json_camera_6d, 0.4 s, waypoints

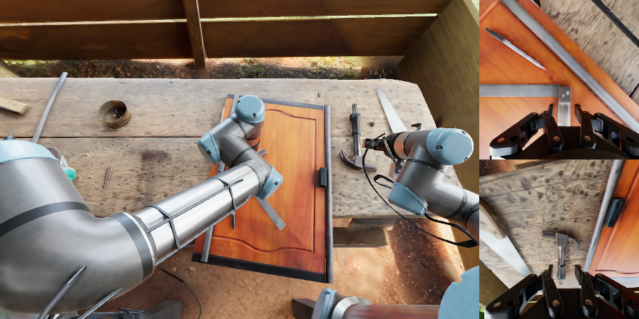R 448 -46 787, 6 -7 100, -99 -14 5, 49. L 23 7 869, -1 44 90, -58 -73 35, 49. Camera 820, 1 -44 -90
{"right": {"position": [0.448, -0.046, 0.787], "rotation": [-0.133, 0.988, 0.073, -0.989, -0.137, 0.052], "gripper": 0.049}, "left": {"position": [0.023, 0.007, 0.869], "rotation": [-0.813, 0.519, -0.264, -0.582, -0.735, 0.348], "gripper": 0.049}}

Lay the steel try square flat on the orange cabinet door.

{"right": {"position": [0.448, -0.046, 0.787], "rotation": [-0.132, 0.988, 0.074, -0.989, -0.136, 0.053], "gripper": 0.048}, "left": {"position": [0.021, -0.018, 0.806], "rotation": [-0.813, 0.520, -0.263, -0.582, -0.735, 0.347], "gripper": 0.049}}
